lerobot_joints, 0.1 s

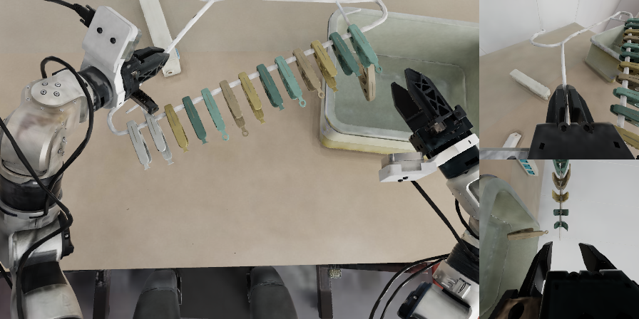R joints -37 -45 -25 25 -42 -59 29, 389 -205 225, 84 54 -4, -4 13 99, 44. L joints -67 42 -8 5 -35 74 -28, 418 119 191, 69 -52 -50, -58 -81 3, 6. Camera 151 12 701, 24 -2 -97, 7 -100 4
{"right_j1.pos": -37.1, "right_j2.pos": -44.7, "right_j3.pos": -25.4, "right_j4.pos": 24.8, "right_j5.pos": -42.2, "right_j6.pos": -59.3, "right_j7.pos": 28.9, "right_grip.pos": 54, "left_j1.pos": -66.8, "left_j2.pos": 42.2, "left_j3.pos": -7.9, "left_j4.pos": 5.0, "left_j5.pos": -35.2, "left_j6.pos": 74.2, "left_j7.pos": -28.2, "left_grip.pos": 7}

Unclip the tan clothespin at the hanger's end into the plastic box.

{"right_j1.pos": -36.7, "right_j2.pos": -44.9, "right_j3.pos": -25.9, "right_j4.pos": 23.9, "right_j5.pos": -41.7, "right_j6.pos": -58.8, "right_j7.pos": 29.6, "right_grip.pos": 55, "left_j1.pos": -66.8, "left_j2.pos": 42.2, "left_j3.pos": -7.9, "left_j4.pos": 5.0, "left_j5.pos": -35.2, "left_j6.pos": 74.2, "left_j7.pos": -28.2, "left_grip.pos": 0}
